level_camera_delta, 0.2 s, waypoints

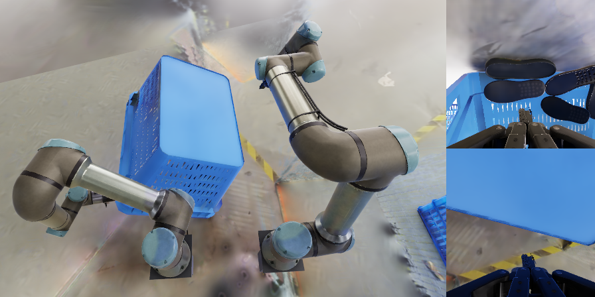R 168 778 794, -39 91 12, -29 -25 92, 1. L -474 1244 497, 87 38 32, -31 -8 95, 1. Camera 1458, -1 85 52, 100 1 0

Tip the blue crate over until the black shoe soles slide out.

R500499500500500500501 L507500497500502499501
